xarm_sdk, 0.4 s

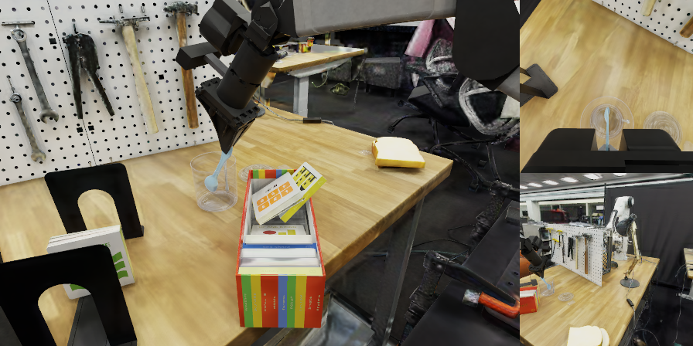R 578 201 132, 56 20 -80, 33 -94 0, 2. Camera 117 524 383, 66 -58 -48, -67 -74 -3
arm.set_servo_cartesian([578.5, 200.7, 132.1, 179.9, -36.7, 19.3])
arm.set_gripper_position(27)

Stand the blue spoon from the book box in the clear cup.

arm.set_servo_cartesian([579.1, 200.8, 122.6, 179.3, -36.1, 19.6])
arm.set_gripper_position(0)
